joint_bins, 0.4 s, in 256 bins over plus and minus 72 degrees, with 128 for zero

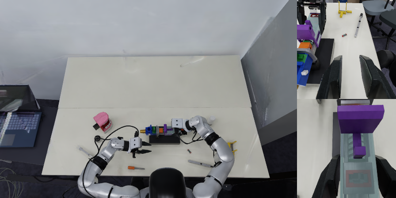R joints -73 -52 65 19 40 20 63, 330 -67 102, 1 64 -76, 100 -2 0, 40. L joints -43 80 -48 -15 -61 2 -55, 228 62 149, -3 -92 -38, -100 2 3, 23. Camera -9 57 1138, 45 0 -89, -2 -100 -1

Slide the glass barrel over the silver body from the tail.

127 130 128 127 128 131 126 0 128 128 128 128 128 128 128 71
